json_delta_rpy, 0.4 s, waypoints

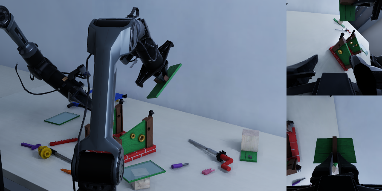R 495 -81 207, 67 10 -73, 74 -15 66, 14. L 392 117 91, 27 -81 -52, -70 -54 46, 99. Camera -577 -894 577, 73 61 -31, 64 -77 0

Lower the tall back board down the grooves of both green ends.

{"right": {"position": {"x": -60.5, "y": 22.4, "z": 33.6}, "rotation": {"roll": -35.6, "pitch": 2.0, "yaw": 27.8}, "grip": 0.00}, "left": {"position": {"x": -1.8, "y": -1.3, "z": 0.8}, "rotation": {"roll": -0.6, "pitch": 0.1, "yaw": -0.1}}}
